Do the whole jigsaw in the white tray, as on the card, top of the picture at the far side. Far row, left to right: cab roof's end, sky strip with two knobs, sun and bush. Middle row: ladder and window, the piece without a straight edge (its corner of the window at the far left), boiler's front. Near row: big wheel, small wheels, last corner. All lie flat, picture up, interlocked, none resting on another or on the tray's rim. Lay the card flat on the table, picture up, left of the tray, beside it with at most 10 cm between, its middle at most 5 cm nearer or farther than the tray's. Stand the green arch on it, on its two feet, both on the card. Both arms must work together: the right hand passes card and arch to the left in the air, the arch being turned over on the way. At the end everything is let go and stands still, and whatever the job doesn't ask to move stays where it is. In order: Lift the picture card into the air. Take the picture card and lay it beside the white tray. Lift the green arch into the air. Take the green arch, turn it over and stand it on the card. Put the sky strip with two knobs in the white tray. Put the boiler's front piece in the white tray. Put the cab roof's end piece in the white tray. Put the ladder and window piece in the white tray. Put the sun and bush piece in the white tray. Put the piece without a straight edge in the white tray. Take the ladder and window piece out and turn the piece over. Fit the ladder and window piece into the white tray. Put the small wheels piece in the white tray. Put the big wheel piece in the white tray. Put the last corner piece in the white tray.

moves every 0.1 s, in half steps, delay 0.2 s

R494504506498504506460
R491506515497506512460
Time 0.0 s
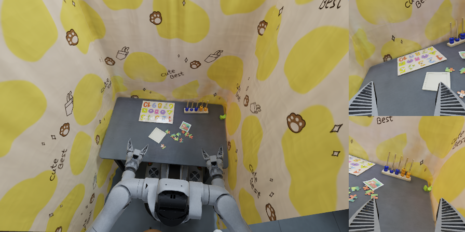C557 R573797377504536593596471507119e591751216 L444801386505538592593531482119e398747235

R480508534498512522460
R473512546496518528460
R467510567496520532466
R462508581499520534490
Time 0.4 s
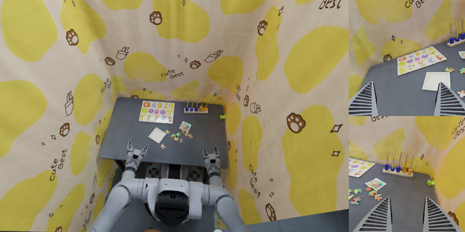C557 R569802380506541591599484501053e587762221 L444801386505538592593531482119e398747235

R457512593500520530500e415630629
R451520598500518526500
R446524604501510516500
R442528607501506508500
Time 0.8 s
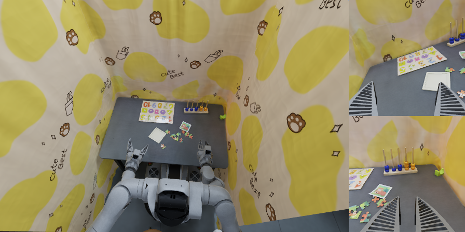C557 R560808394508547588599507488030e573788241 L444801386505538592593531482119e398747235

R444530607e424540610
R442530607500502498500e422526606
R435534601494500498500
R439530601494500496500
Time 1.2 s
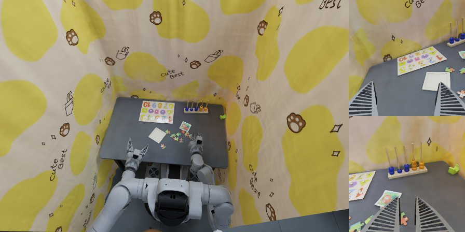C557 R547816414509548587598511484030e559799264 L444801386505538592593531482119e398747235

R445526596494500494500
R446526588491500493500e429486596
R454522578491500493500e428478586
R445524566490498495500
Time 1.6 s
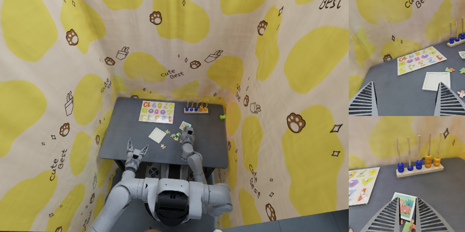C557 R536824432511553584598507483030e547800284 L444801386505538592593531482119e398747235

R460526553490498495500
R471528542492498495500
R488528527494500494500
R497526514494500494500
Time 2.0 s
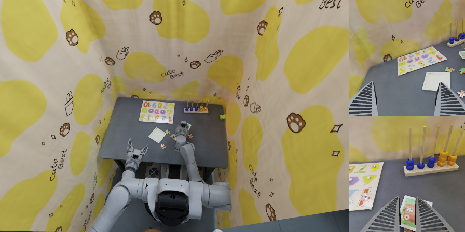C557 R527831444512559580599502484030e537796298 L444801386505538592593531482119e398747235

R498518506
R500512504
R502504502e490496499
Re490496499
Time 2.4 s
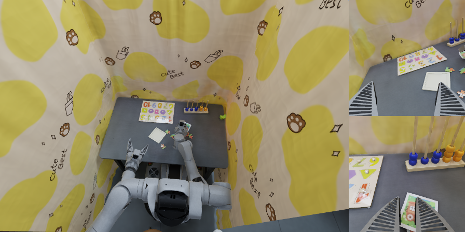C557 R526837446513562578599498484030e536795302 L444801386505538592593531482119e398747235

R498504498
R502504498
R502504498
R502504498
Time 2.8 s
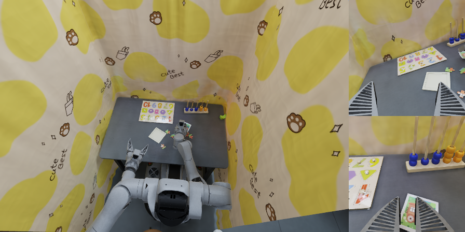C557 R526837447513561578599498484030e535794302 L444801386505538592593531482119e398747235

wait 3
R500504502
R498506504
R495510508
R493510513
R491510515
R489508515
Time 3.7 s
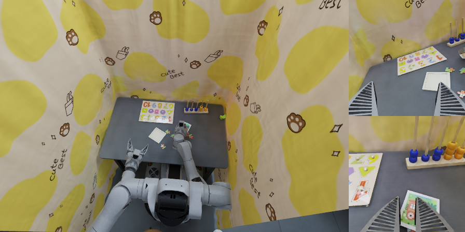C557 R526840447514562577599498484030e535794302 L444801386505538592593531482119e398747235

R491506511
R493502511
R495500508
R494500506
